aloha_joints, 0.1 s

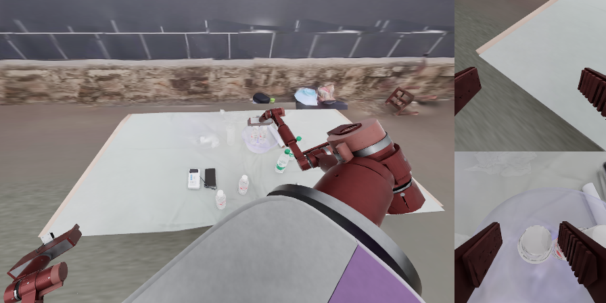R joints 125 -49 -84 -51 23 56 9, 624 -823 199, 52 -38 -76, -59 -81 0, 52. L joints 74 89 -78 -82 9 45 -16, 640 412 190, 80 1 -60, 1 -100 -1, 92. Base. Head -40 48. Camera 46 -39 927, 51 -43 -74, -64 -77 0
[1.298, 1.546, -1.368, -1.424, 0.156, 0.790, -0.285, 1.00, 2.182, -0.857, -1.467, -0.892, 0.396, 0.975, 0.159, 0.57, 0.000, 0.000, 0.000, -0.697, 0.838]

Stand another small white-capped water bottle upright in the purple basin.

[1.298, 1.546, -1.368, -1.424, 0.156, 0.790, -0.285, 1.00, 2.133, -0.857, -1.449, -1.022, 0.365, 1.063, 0.245, 0.56, 0.000, 0.000, 0.000, -0.697, 0.836]
